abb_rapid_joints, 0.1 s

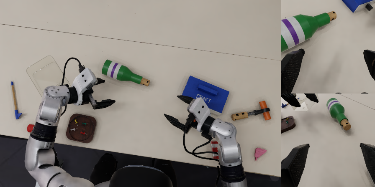R joints -18 -38 2 -19 31 41 49, 287 -70 96, 41 85 -34, 87 -47 -15, 71. L joints -29 49 -3 1 -30 50 -62, 311 146 84, 35 -76 -55, -77 -57 29, 82. Camera 88 7 970, 25 3 -97, 14 -99 0
T_ROB_R: MoveAbsJ [-17.9,-38.4,2.2,-19.2,31.2,40.9,49.3], vmax, fine, tool0;
T_ROB_R: g_MoveTo 71.3;
T_ROB_L: MoveAbsJ [-28.9,49.3,-3.3,0.7,-30.1,50.4,-61.6], vmax, fine, tool0;
T_ROB_L: g_MoveTo 81.8;

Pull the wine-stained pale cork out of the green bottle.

T_ROB_R: MoveAbsJ [-24.1,-38.3,10.1,-14.5,22.6,34.5,48.8], vmax, fine, tool0;
T_ROB_R: g_MoveTo 57.4;
T_ROB_L: MoveAbsJ [-35.2,51.8,-10.9,-0.3,-24.3,49.1,-61.9], vmax, fine, tool0;
